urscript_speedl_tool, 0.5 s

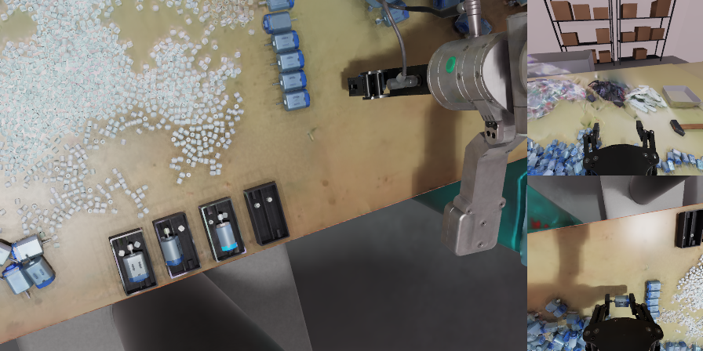R 324 644 35, -1 100 0, -99 -1 -14, 35. L -196 440 175, -15 26 95, 99 1 15, 70. Camera 694, 30 95 -8, 95 -30 0

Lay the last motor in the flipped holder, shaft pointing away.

speedl(in_tool([0.046, 0.055, 0.002, 0.00, 0.01, -0.81]), a=5) # right
rq_move(146) # right
speedl(in_tool([0.000, 0.000, 0.000, 0.00, 0.00, 0.00]), a=5) # left
rq_move(0) # left
